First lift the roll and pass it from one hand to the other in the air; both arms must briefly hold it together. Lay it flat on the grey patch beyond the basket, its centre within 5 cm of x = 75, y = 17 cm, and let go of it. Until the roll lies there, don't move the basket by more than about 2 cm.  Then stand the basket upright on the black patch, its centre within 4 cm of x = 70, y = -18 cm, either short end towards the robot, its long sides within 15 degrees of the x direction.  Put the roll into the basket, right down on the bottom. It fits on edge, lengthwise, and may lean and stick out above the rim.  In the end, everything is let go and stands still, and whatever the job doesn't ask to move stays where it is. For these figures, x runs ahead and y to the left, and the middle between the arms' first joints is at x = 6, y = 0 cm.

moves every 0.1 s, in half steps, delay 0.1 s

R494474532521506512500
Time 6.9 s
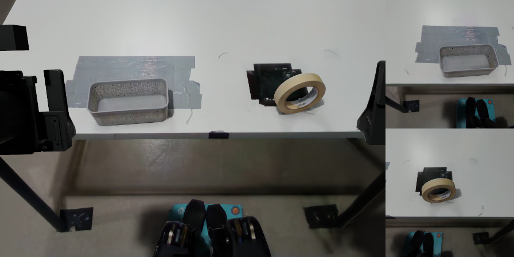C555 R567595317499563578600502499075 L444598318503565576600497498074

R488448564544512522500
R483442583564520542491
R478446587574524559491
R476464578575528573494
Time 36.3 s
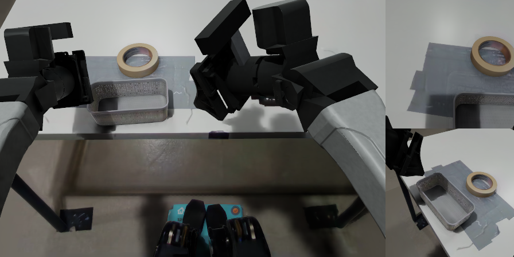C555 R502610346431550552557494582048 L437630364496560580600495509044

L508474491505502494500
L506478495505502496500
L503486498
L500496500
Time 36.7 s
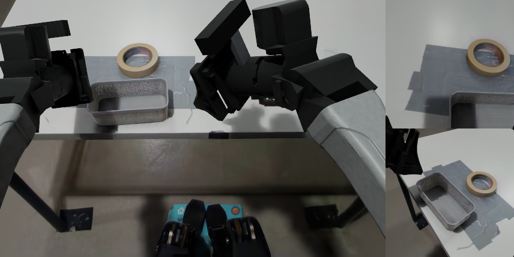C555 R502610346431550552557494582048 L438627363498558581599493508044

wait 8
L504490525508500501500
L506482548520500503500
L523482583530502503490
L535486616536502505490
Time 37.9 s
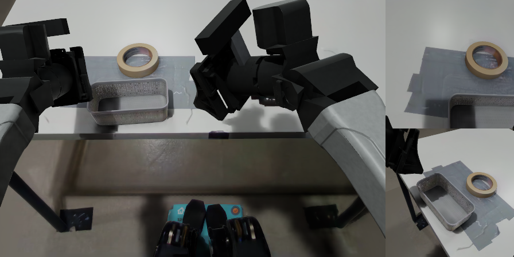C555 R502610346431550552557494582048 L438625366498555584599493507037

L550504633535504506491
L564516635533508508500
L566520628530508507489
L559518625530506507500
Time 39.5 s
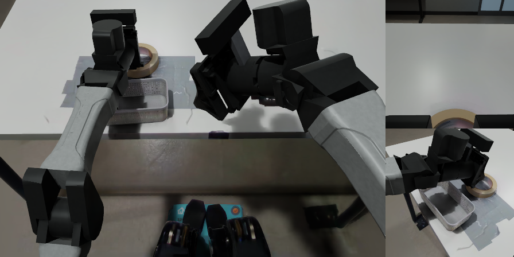C555 R502610346431550552557494582048 L459643414505527596600498496009

L514548509
L513548508
L513548508
L513546508
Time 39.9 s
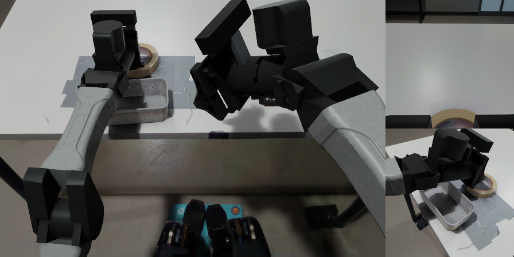C555 R502610346431550552557494582048 L459643414505527596600498496009

L513546508
L514544505
L511530502
L506510501
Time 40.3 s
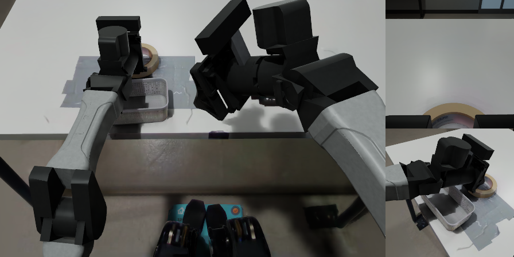C555 R502610346431550552557494582048 L460648415504527596600499496009

L500508500
L500508500
L500508500
L499508498
L499508498
L499508498
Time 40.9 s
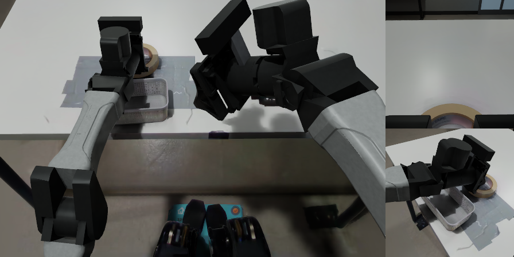C555 R502610346431550552557494582048 L461648416505527596600499496009

L499508498
L499508498
L499508498
L499508498
L499508498
L499508498
L499508498
L499508498
L499506498
L499506498
L499506498
L500512493493500500500
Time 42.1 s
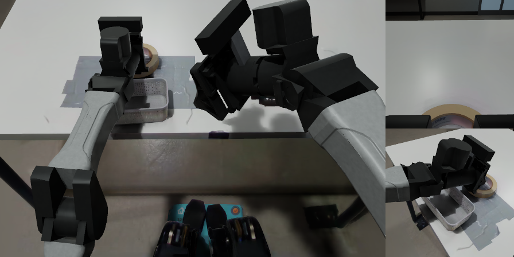C555 R502610346431550552557494582048 L461648416505527596600499496009

L498516487490500500500
L497520480486500501500
L497524472480500500500
L497522470478500501500
L496520468478500501500
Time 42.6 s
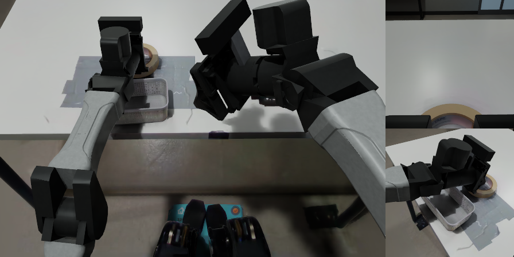C555 R502610346431550552557494582048 L461648416505527596600499495009

L496520468478500501500
L496520471480500500500
L497506472483500500500
L495492474486500501500
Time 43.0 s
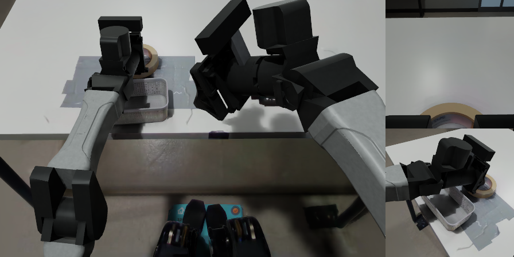C555 R502610346431550552557494582048 L461648415505529596600500495009

L495460474493500500500
L498430477499500498500
L487416452495498496500
L474404429494496495500
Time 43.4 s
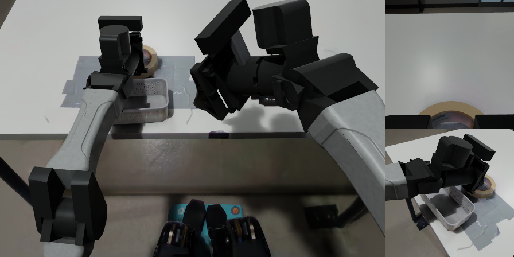C555 R502610346431550552557494582048 L460649413504533594600500495009

L458400394488494494500
L450394377488492491500
L435392371489490488511
L427388370492488489511
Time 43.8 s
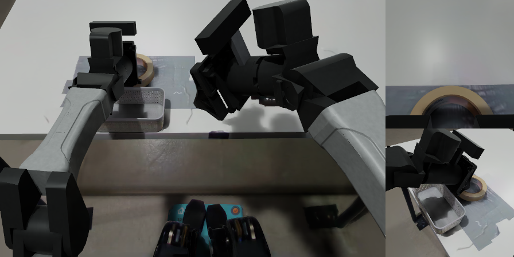C555 R502610346431550552557494582048 L457647396503548588600499497012

L427392370492490489518
L433396368490490490510
L445400384494492489519
L454404392498494491509
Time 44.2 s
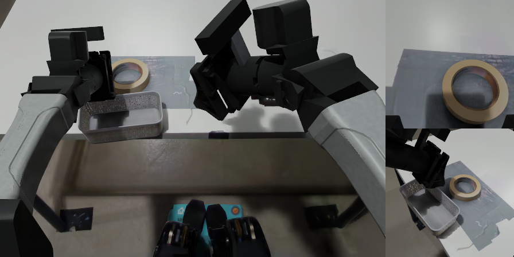C555 R502610346431550552557494582048 L445640376498559581600497504035

L468414424506496491509
L476420448511496494500
L489428476514498495500
L498436487516500495500
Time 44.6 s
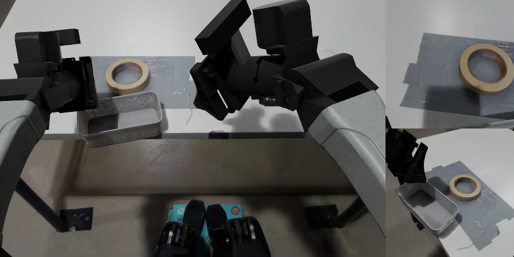C555 R502610346431550552557494582048 L439635364497564577600495508044

L500436493519500496500
L500432497520500497500
L499428498522500496500
L498422501523500498500
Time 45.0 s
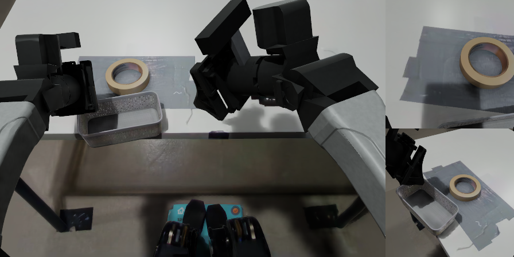C555 R502610346431550552557494582048 L439636363498566575600495508044

L497426502523498498500
L496442505519498498500
L499468508512500499500
L500494507
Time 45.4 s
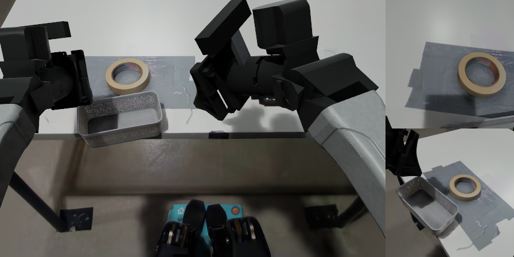C555 R502610346431550552557494582048 L438626363498558581599493507044

L501508504
L500510503
L500510503
L500510503
L500510503
L500508503
L500510503
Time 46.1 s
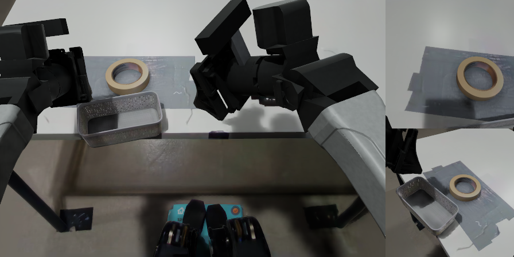C555 R502610346431550552557494582048 L439626363498558582600493507044

L500506503
hold
hold
L500494500
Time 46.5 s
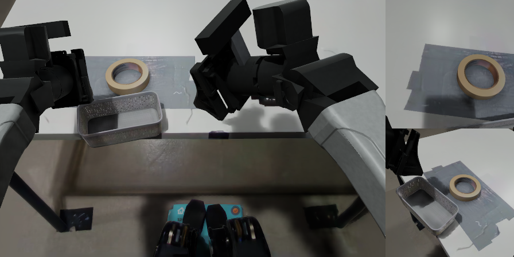C555 R502610346431550552557494582048 L439628363498559581600493507044

L500494500
L499496498
hold
hold
